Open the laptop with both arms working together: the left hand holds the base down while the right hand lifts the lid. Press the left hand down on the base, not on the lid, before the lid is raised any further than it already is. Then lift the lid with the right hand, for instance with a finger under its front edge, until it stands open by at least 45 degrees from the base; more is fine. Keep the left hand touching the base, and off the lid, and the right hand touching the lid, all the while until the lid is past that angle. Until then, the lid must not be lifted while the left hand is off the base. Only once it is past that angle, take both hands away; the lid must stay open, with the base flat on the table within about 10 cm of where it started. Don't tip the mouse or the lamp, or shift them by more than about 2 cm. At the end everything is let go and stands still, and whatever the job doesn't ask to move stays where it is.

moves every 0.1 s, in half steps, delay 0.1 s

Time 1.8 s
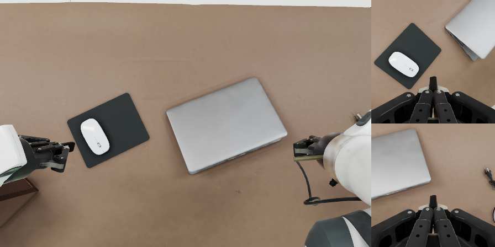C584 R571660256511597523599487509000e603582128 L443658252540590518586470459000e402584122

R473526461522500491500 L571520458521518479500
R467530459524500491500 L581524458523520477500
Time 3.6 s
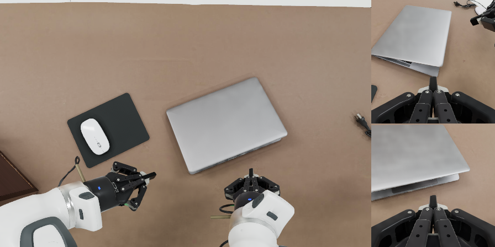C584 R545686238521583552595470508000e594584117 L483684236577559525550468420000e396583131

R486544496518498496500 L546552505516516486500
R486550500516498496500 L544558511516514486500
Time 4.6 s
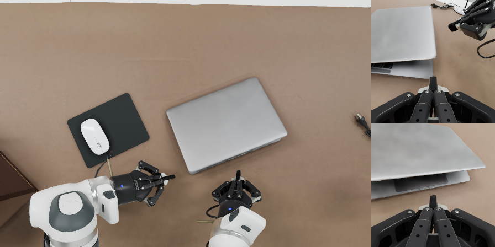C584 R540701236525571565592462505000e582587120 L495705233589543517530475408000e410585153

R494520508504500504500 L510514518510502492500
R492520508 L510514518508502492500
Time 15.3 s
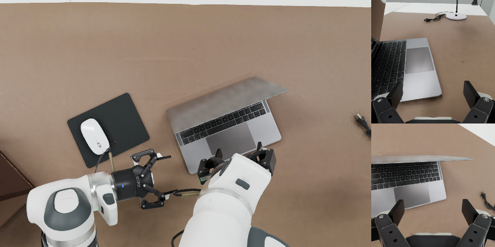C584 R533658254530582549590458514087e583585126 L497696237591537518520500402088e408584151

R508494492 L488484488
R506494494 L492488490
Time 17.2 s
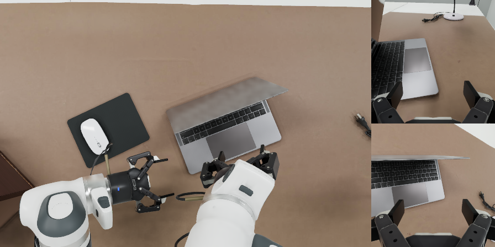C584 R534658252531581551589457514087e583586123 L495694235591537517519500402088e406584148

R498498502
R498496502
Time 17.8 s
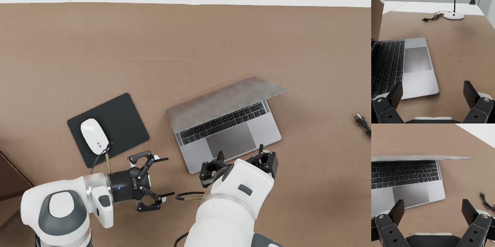C584 R534658253530581551589457514087e583586123 L495694235591538517519500402088e407584148

hold
hold
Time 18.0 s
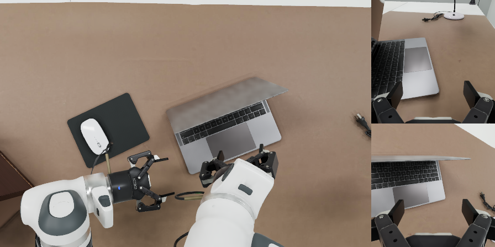C584 R534657253530581551589457514087e583586123 L495694235591538517519500402088e407584148

hold
hold
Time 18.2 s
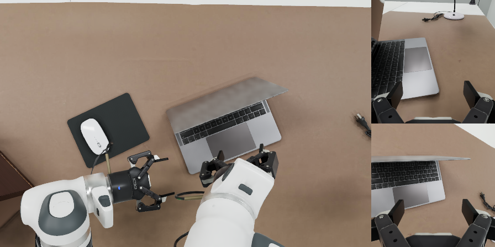C584 R534658253530581551589457514087e583586123 L495694235591538517519500402088e407584148

hold
hold
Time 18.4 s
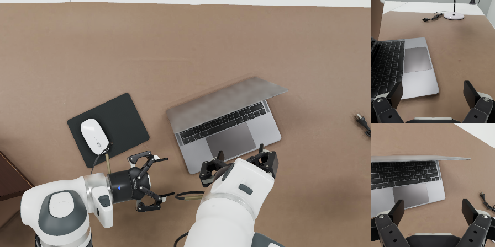C584 R534658253530581551589457514087e583586123 L495694235591538517519500402088e407584148

hold
hold
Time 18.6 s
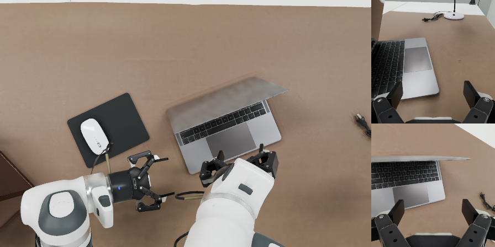C584 R534658253530581551589457514087e583586123 L495694235591538517519500402088e407584148

hold
hold
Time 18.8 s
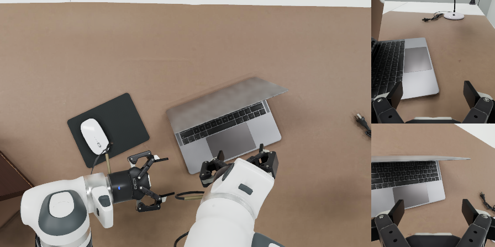C584 R534658253530581551589457514087e583586123 L495694235591538517519500402088e407584148

hold
hold
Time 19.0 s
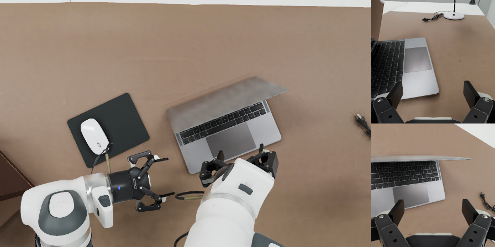C584 R534658253530581551589457514087e583586123 L495694235591538517519500402088e407584148

done
